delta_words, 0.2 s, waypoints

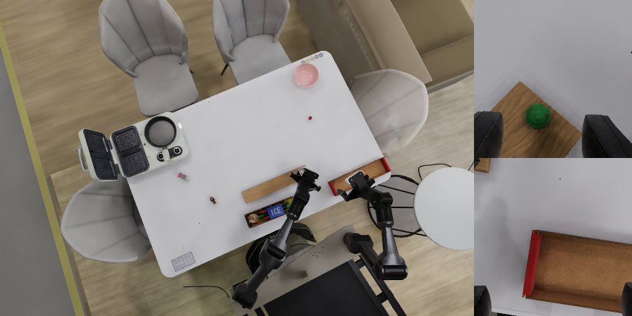R 501 1335 67, -21 93 31, 82 0 57, 75. L 334 1437 129, 32 76 57, 87 0 -49, 41. Camera 1497, -1 99 15, 100 1 0

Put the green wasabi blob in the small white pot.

R right 1 tipaway 0 open 1 L right 2 down 18 away 11 tipaway 1 tipright 1 close 1
